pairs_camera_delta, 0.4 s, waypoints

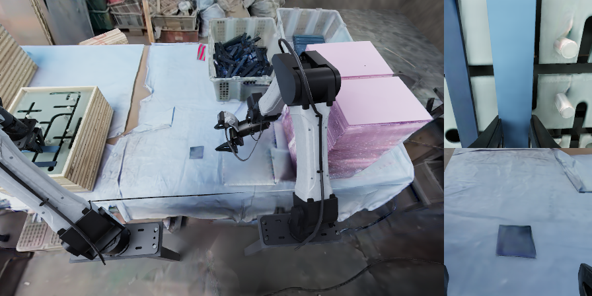R -14 -39 785, -88 29 37, -7 -86 51, 97. L -597 -1 669, -8 49 87, -5 -87 48, 21. Camera 768, 4 -51 -86

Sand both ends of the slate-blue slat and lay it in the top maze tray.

R: position x=+0 y=+0 z=+0 rotation rx=+0.0 ry=+0.1 rz=+0.0 grip=+1 | L: position x=-2 y=+14 z=+13 rotation rx=-2.0 ry=+0.0 rz=-0.6 grip=-21
